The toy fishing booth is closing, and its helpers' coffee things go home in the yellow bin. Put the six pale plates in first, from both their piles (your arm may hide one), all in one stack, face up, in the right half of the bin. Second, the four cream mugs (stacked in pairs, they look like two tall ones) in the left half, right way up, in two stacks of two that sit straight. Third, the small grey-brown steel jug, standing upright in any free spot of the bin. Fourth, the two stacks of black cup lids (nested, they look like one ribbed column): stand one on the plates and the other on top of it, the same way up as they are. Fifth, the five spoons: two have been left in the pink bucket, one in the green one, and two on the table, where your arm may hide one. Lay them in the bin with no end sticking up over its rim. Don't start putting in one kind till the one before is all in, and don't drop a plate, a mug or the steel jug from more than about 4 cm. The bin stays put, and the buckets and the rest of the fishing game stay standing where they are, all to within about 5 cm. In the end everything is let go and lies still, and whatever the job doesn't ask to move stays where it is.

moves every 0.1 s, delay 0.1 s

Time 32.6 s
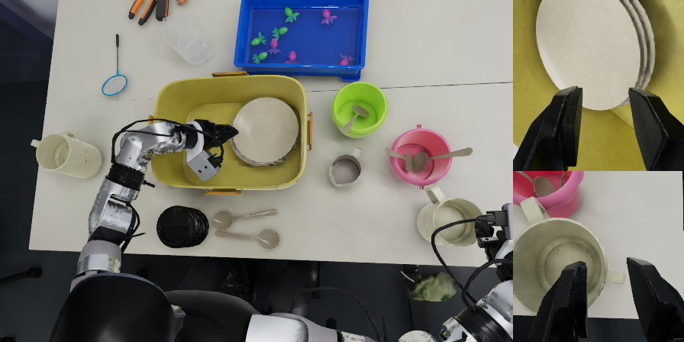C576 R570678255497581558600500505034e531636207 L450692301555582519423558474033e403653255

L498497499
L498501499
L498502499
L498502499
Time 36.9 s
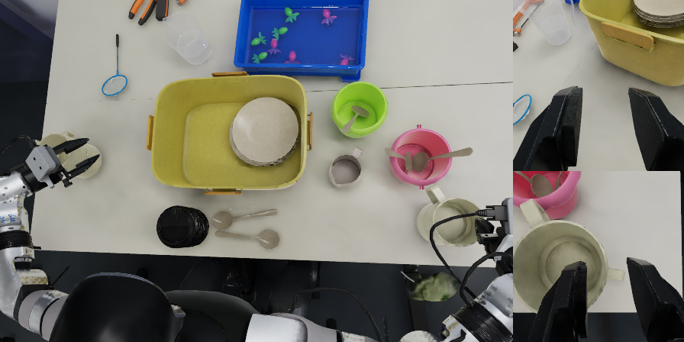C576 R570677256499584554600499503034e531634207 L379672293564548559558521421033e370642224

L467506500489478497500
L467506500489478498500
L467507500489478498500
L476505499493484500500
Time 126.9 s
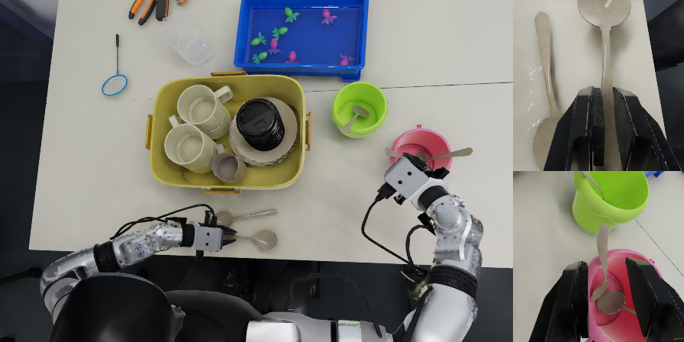C576 R534682283467566568565463567032e531631215 L448711246572570498492505400009e379659228

L501498502
L501498501
hold
hold
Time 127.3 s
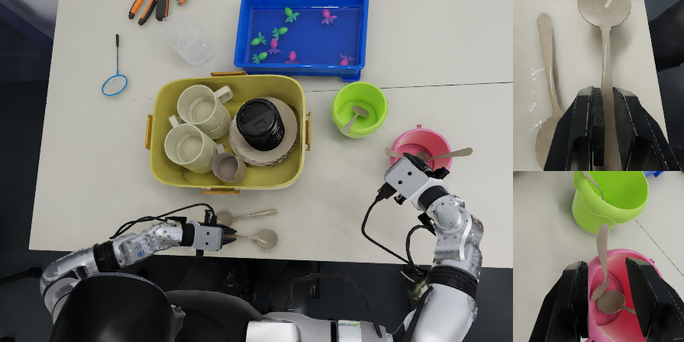C576 R535682283468566568565463566032e531632215 L449711247572569498492505400009e379659228

hold
hold
R498505504506500502500 L499485497497504499492
R497510508511500503500 L498471493494508499492
R497511509513499502500 L498466492493509498492
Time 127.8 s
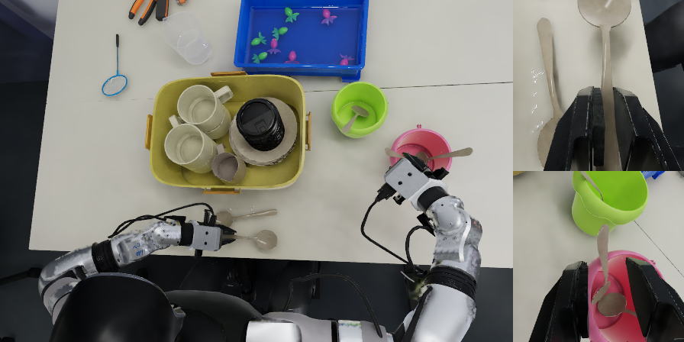C576 R534683284466562571567463565032e531634215 L448708246572569495489504401009e378657229

R497509510508499500500 L499464492493509498492
R496508511503499499500 L498462493494510498492
R495509512 L497459494494511499492
R497508507 L499474495495507499492
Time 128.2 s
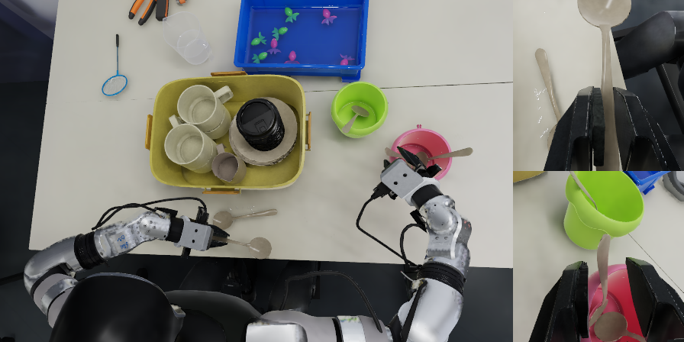C576 R532686288465554576567458561032e530642216 L448694244572567481477497403009e376651232

R497507505 L498476505499506500492
R496506506 L496473514502507501492
R495506507 L495468519505508502492
R497504504 L495473525506506504492
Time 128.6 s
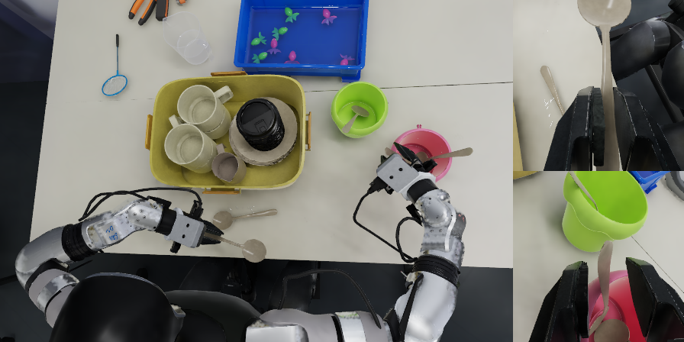C576 R531688290465555576567458561032e529644218 L447684246570567473466497406009e376646237

R498503502 L495479533509503505492
R498501501 L496481539511502505492
R498500501 L496488528507500504492
R498500501501499500467 L498489531508498505492
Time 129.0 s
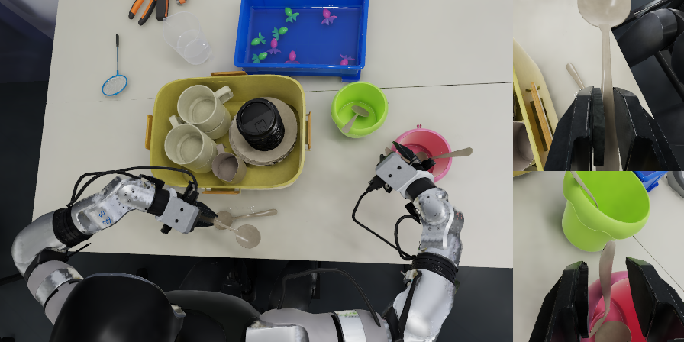C576 R531689291465555576567458561032e529645219 L446676255564572475459505409009e378641243

R498500501501500500467 L499488536510497506492
R498499501501500500483 L499486544512497507492e515494518
R498499501500500500493 L497492531507497506492e510498511
R500500500500500500493 L498492533508495506492
